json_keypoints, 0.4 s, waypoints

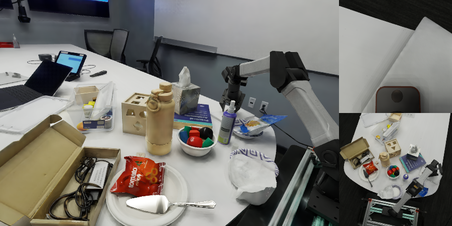R 466 -311 25, 14 -49 -86, -96 -27 -1, 58. Camera 74 569 429, 62 -65 -44, -70 -71 7
{"arm": {"points": [448.4, -251.8, 127.8, 503.4, -300.2, 25.0, 428.0, -321.5, 24.5]}}

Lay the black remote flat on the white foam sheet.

{"arm": {"points": [439.8, -230.2, 172.5, 499.9, -267.5, 68.0, 428.0, -298.0, 66.7]}}
